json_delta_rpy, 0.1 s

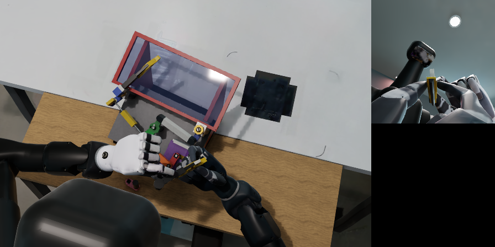R 335 -53 319, -41 17 90, 61 78 12, 11, tips 1 93 167, 1 129 179, -12 97 120, -32 101 120, -51 103 119. L 291 -26 341, 10 -98 -18, -9 -19 98, 10, tips -13 113 154, -13 152 159, 5 116 106, 20 117 104, 41 119 105. Camera -16 -147 1315, 39 13 -91, 31 -95 0

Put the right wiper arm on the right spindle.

{"right": {"position": {"x": -0.1, "y": 0.1, "z": 1.2}, "rotation": {"roll": -0.1, "pitch": -0.9, "yaw": 0.5}, "grip": 0.00}, "left": {"grip": 0.00}}
